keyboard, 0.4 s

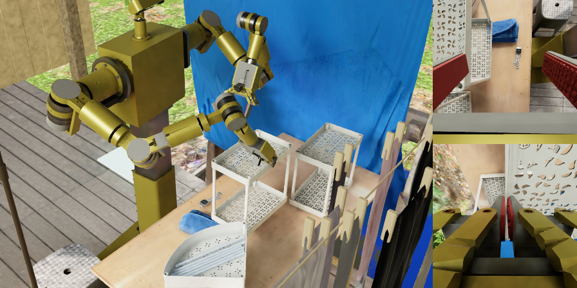R 194 1046 1411, 40 79 47, -76 0 64, 2. L 77 984 1641, -26 91 -34, -78 1 62, 80. Camera 1401, 0 56 83, 100 0 0

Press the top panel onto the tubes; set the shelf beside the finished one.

R> d26 f14 s14 i1 e5 x2 L> z3
